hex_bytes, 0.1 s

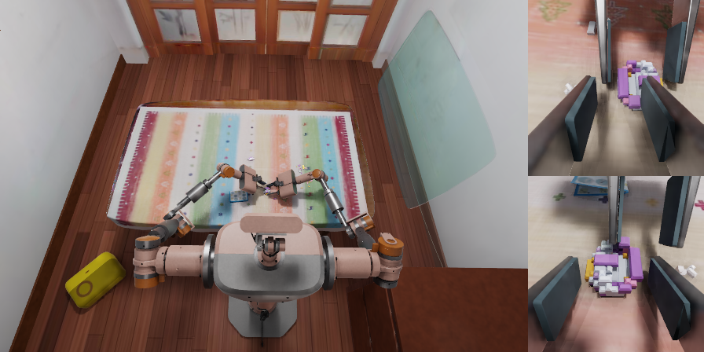R 52 1408 670, -82 57 -5, -7 -1 100, 49. L 19 1394 688, 71 70 0, 4 -4 -100, 30. Camera 1425, 1 88 47, 100 -2 0

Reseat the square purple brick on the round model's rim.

8137FD81680080080061F8008008008008008009BD
